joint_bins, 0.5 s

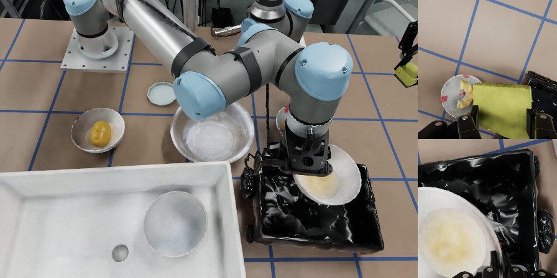R joints 126 -40 36 -96 -84 46, 610 257 225, 6 18 -98, -17 -97 -19, 8. L joints -57 -81 -94 -93 92 -75, 436 507 366, 0 0 -100, 94 35 0, 47. Camera 870 18 798, -50 6 -86, 1 100 6

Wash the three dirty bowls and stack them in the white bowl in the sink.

128 128 128 128 128 128 0 128 128 128 128 128 128 21
